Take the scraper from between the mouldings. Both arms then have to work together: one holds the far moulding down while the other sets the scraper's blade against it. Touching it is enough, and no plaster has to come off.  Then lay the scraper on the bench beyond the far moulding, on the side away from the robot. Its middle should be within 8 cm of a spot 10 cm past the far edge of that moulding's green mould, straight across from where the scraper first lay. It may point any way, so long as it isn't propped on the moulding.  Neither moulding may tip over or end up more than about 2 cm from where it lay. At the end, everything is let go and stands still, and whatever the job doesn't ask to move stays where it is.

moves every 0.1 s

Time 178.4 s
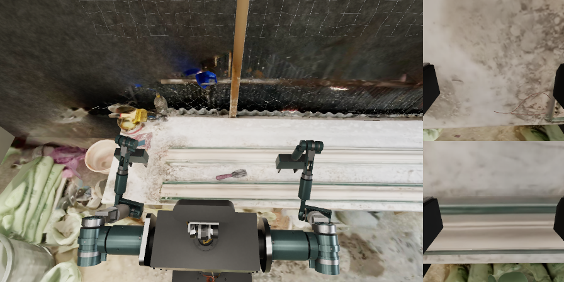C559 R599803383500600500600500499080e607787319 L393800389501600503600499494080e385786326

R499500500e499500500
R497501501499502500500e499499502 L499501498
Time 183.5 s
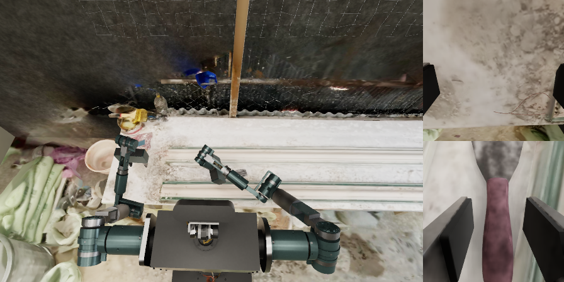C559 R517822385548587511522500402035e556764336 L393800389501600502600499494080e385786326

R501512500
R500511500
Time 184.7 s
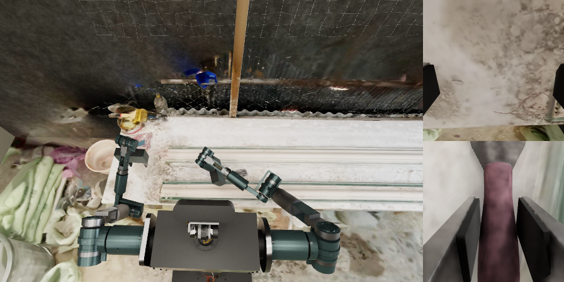C559 R517827384548587511522500402025e556764336 L393800389501600502600499494080e385786326

R500488500
R500487501
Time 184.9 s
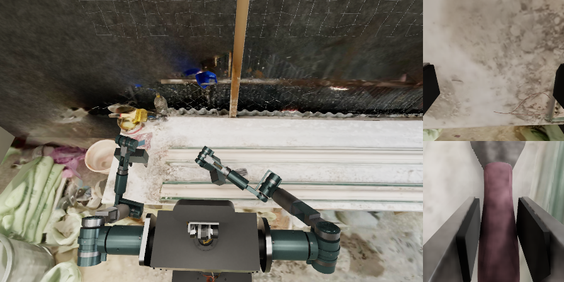C559 R517824384548587511522500402025e557763337 L393800389501600502600499494080e385786326

R500486501
R500486500e505493508
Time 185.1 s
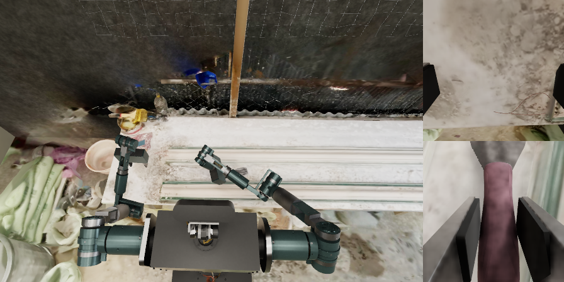C559 R517821384548587510522500402025e557762338 L393800389501600502600499494080e385786326

R500486500e505492509
R502485503
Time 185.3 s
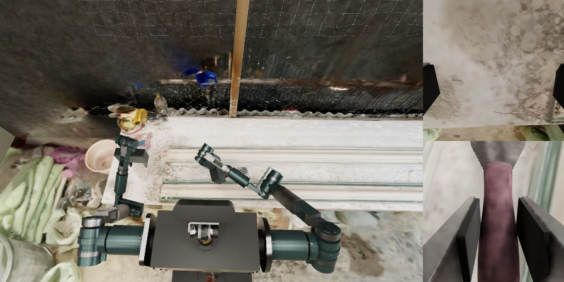C559 R517818384548587510522499402025e558761339 L393800389501600502600499494080e385786326

R501486502
R500492501
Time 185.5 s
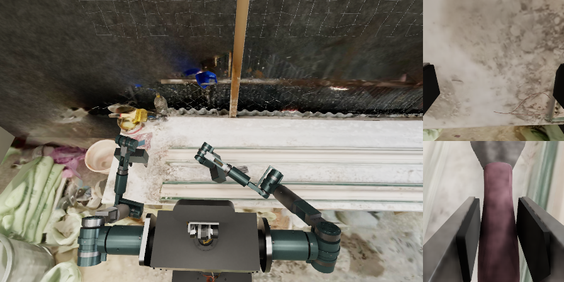C559 R517816385548587511522500402025e558760340 L393800389501600502600499494080e385786326

hold
hold
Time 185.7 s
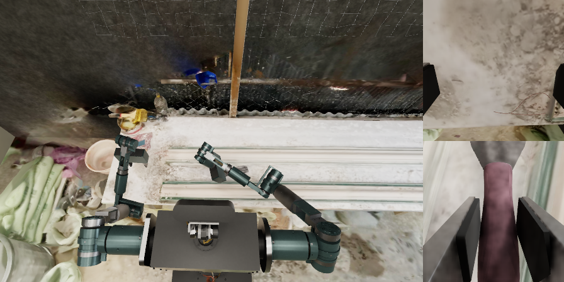C559 R517815385548587511522500402025e558760340 L393800389501600502600499494080e385786326

hold
L504502503501502499500e502501500
L515508512504508497500e506502498
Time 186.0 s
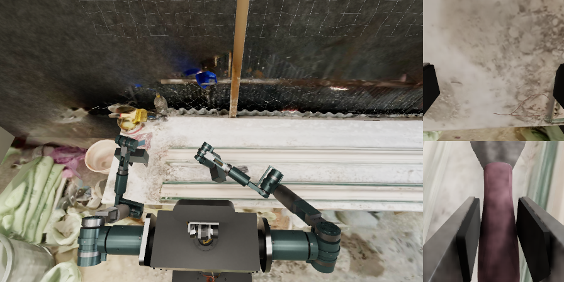C559 R517815385548587511522500402025e558760340 L395801391502600504600498491080e386786326

L529516523507514494500e512505495
L542521530510520491500e518506493
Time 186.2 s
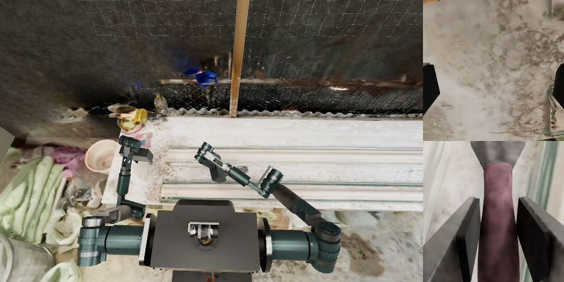C559 R517815385548587511522500402025e558760340 L402804397509599510597494479080e389787324

L552523534513524490500e522507491
L559523536515525490500e524507489
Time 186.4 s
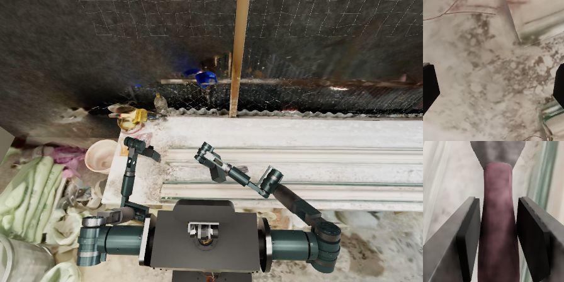C559 R517815385548587511522500402025e558760340 L414809404519596519591490460080e393789322

L563520536517524490500e526507488
L562516533518523492500e526506488
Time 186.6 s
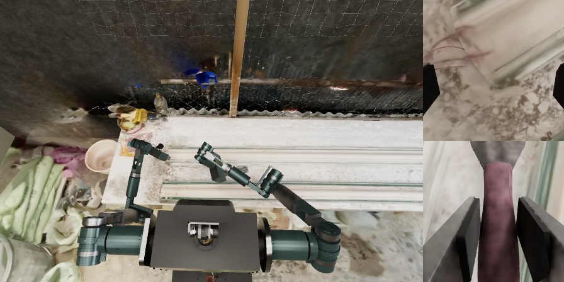C559 R517815385548587511522500402025e558760340 L427813412529592527582491443080e398790320

L556512528518520493500e523505488
L548508522516516494500e520504489
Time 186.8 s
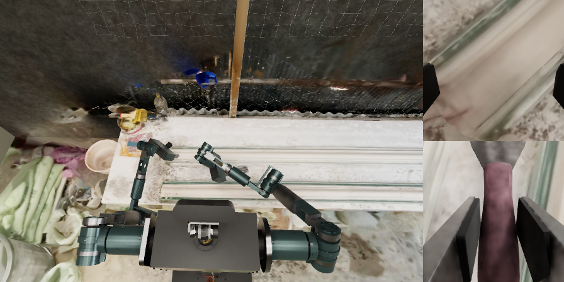C559 R517815385548587511522500402025e558760340 L439814418538586534572496431080e403791318

L536505515512512496500e515503492
L522503509507507498500e509501496
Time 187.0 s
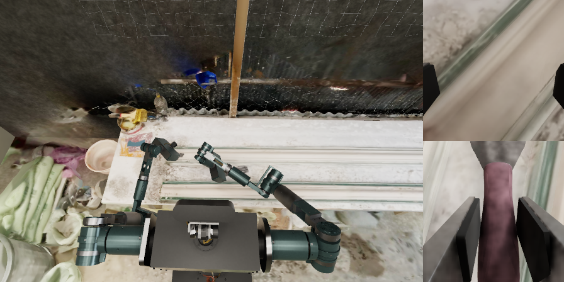C559 R517815385548587511522500402025e558760340 L445815421543582538567500426080e406791316

L508501503503502500500e504501498
hold
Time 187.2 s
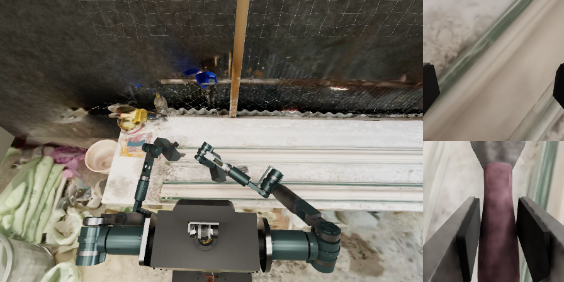C559 R517815385548587511522500402025e558760340 L447816421543582538566500425080e406791316

hold
hold
hold
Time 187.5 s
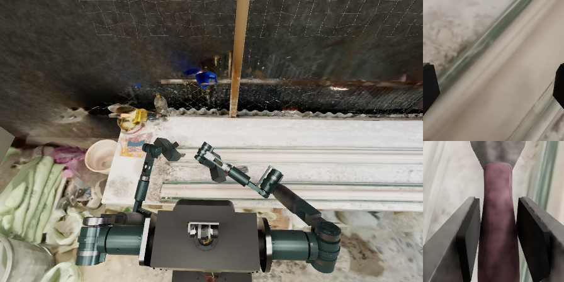C559 R517815385548587511522500402025e558760340 L447816421543582538566500425080e406792315

R500501501500492500490 L500502500500500500460
R501501502499483500490 L500504500500500500460
